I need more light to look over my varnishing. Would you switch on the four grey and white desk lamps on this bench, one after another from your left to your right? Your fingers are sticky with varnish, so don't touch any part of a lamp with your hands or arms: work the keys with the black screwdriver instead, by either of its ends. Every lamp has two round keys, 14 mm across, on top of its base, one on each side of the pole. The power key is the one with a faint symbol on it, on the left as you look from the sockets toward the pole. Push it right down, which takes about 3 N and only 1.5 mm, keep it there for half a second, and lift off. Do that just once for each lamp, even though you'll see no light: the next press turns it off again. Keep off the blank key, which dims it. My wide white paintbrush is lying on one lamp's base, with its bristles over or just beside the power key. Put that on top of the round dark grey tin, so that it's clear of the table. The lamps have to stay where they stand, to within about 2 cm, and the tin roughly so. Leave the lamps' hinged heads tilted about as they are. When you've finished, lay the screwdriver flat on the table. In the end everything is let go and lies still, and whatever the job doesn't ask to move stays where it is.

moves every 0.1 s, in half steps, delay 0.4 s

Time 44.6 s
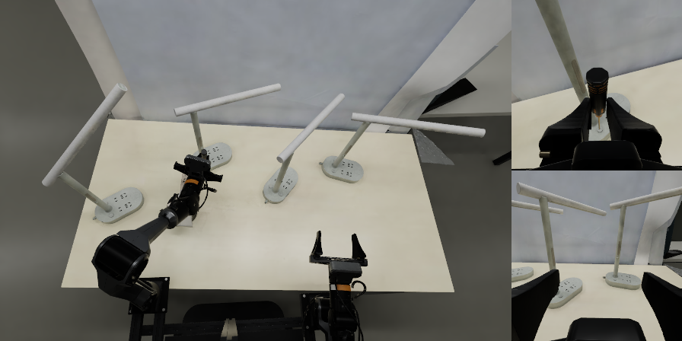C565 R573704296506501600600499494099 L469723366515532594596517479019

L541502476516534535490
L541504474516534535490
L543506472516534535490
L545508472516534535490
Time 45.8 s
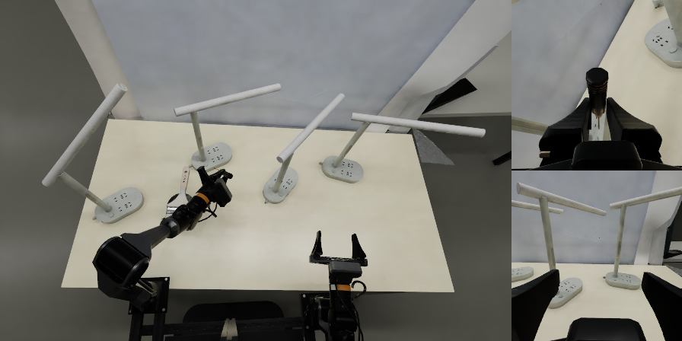C565 R573704296506501600600499494099 L487728353547532582549568446019

L538538460510534538490
L534538462510534538490
L534536462510534538490
L534534464510532538490
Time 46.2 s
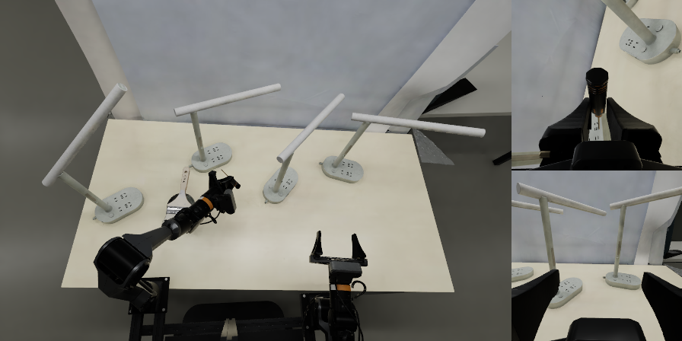C565 R573704296506501600600499494099 L495730346558536573521580444019

L536530468510532538490
L537526472512532537490
L537522474512530537490
L535522474512530539490
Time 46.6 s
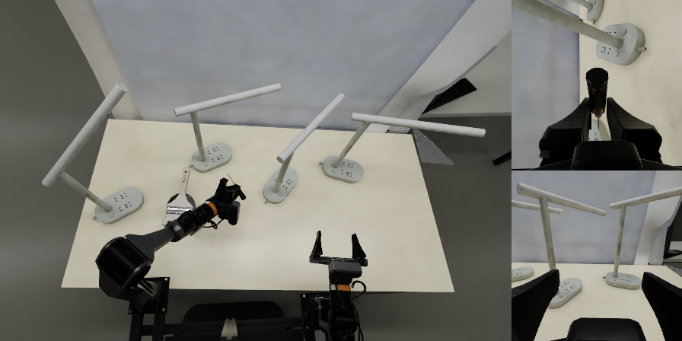C565 R573704296506501600600499494099 L500735339563544564494585448019

L535520474512530539490
L535520474512528539490
L537518472512530539490
L536518470510530540490
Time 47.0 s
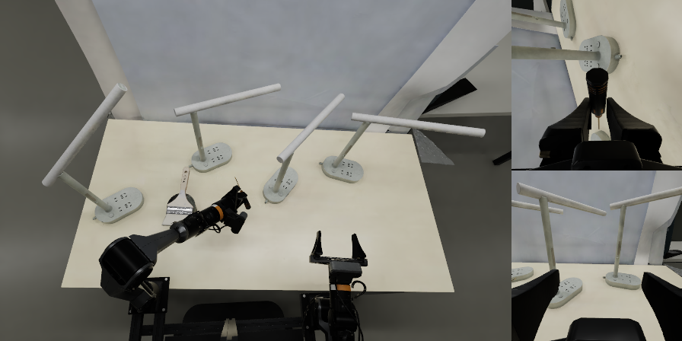C565 R573704296506501600600499494099 L506739334564553555468584457019

L536516468508528540490
L536516468508528540490
L536516464508530540490
L536518462508530540490
